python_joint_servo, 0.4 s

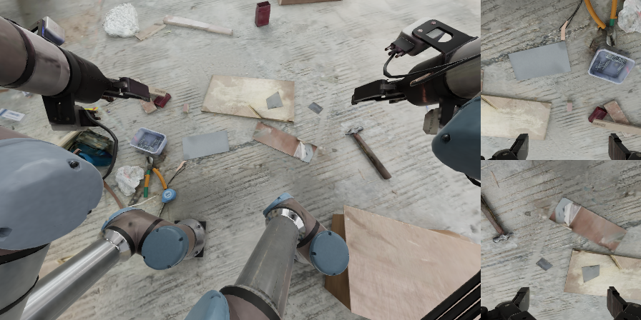R joints 45 -126 111 -95 -71 -42, 375 -301 419, 48 0 -88, -2 100 -1, 88. L joints 71 -127 112 -102 -80 -16, 371 303 422, 48 1 -88, -1 100 1, 88. Camera 95 12 737, 34 2 -94, 3 -100 -1
right.servo_j([0.793, -2.201, 1.933, -1.658, -1.233, -0.734])
right.gripper.move(0.088)
left.servo_j([1.243, -2.219, 1.955, -1.777, -1.404, -0.281])
left.gripper.move(0.088)

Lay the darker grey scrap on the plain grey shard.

right.servo_j([0.854, -2.118, 1.961, -1.753, -1.267, -0.746])
right.gripper.move(0.059)
